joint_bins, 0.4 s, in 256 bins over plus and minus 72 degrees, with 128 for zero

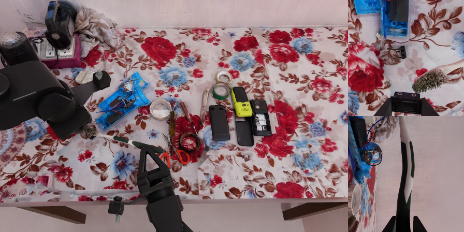R joints -12 25 49 -93 69 -8 27, 454 -74 91, 95 32 6, -8 5 100, 14. L joints 83 -21 -105 82 83 14 -68, 509 74 122, 15 2 -99, -76 -64 -12, 25. Camera 264 -127 592, 48 -1 -87, -2 -100 1

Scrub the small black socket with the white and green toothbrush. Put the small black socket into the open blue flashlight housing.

128 127 128 128 129 129 128 0 129 128 126 128 130 128 129 0
